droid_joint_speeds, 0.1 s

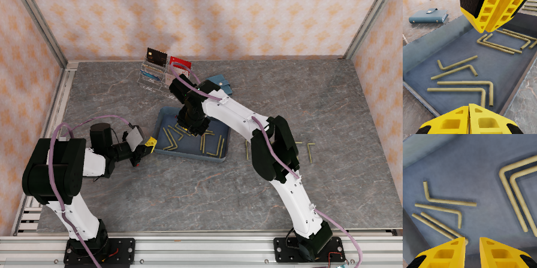R joints 42 135 121 -63 -1 76, 377 44 71, 14 17 -98, -54 -82 -22, 13. L joints 3 102 27 38 53 34, 336 169 55, 48 -80 -36, -87 -49 -6, 0. Camera -149 9 952, 50 0 -87, -1 -100 0

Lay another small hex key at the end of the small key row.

[0.09, 0.43, 0.51, 0.00, -0.02, 0.13, 0.86, 0.00, 0.00, 0.00, 0.00, 0.00, 0.00, 1.00]
